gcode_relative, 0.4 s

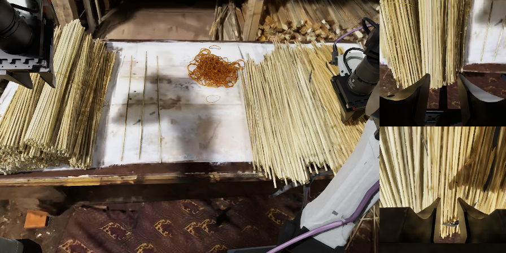R 317 -488 78, 23 -21 -95, 1 -97 22, 23. L 328 226 215, 44 0 -90, -1 -100 -1, 39. Camera -75 -4 571, 61 -11 -79, -10 -99 6

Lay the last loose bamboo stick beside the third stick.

T1 G91 G1 X-4.5 Y-4.9 Z-4.9 A0.6 B0.5 C-0.9 S15.9
T2 G91 G1 X0.0 Y0.0 Z0.0 A0.0 B0.0 C0.0 S40.5
